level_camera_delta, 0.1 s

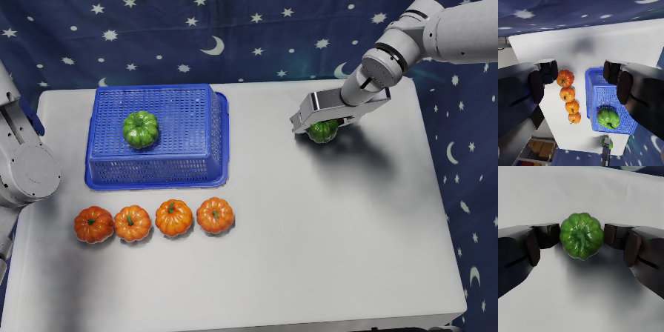R 177 987 548, -5 95 31, 99 0 15, 75. L -446 822 385, 6 99 -13, 7 12 99, 101. Camera 1018, 0 92 40, 100 0 0

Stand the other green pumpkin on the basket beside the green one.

R501494501500500500501 L501502500500499500501
